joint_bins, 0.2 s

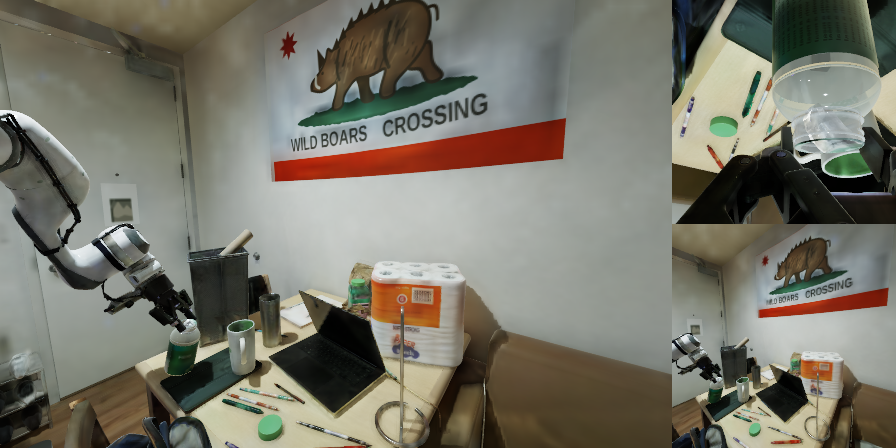R joints 1 13 35 -127 -56 126 124, 506 227 204, 38 -42 -83, 76 65 2, 54. Camera 233 -629 599, 74 66 -12, 66 -75 -2

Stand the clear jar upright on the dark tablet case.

141 134 125 124 96 115 147 38
